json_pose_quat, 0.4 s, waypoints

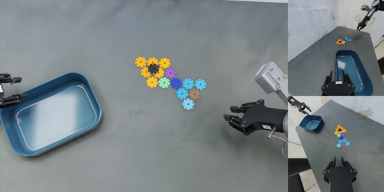R 336 -215 119, 26 59 -76, 74 -63 -23, 21. L 389 302 96, 31 -72 -62, -89 -45 7, 40. Camera 173 5 848, 26 -1 -96, 3 -100 2
{"right": {"position": [0.336, -0.215, 0.119], "rotation": [0.237, -0.867, -0.360, -0.250], "gripper": 0.021}, "left": {"position": [0.389, 0.302, 0.096], "rotation": [0.256, 0.774, -0.458, 0.355], "gripper": 0.040}}

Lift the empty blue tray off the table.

{"right": {"position": [0.336, -0.214, 0.119], "gripper": 0.020}, "left": {"position": [0.385, 0.305, 0.053], "rotation": [0.263, 0.773, -0.455, 0.356]}}
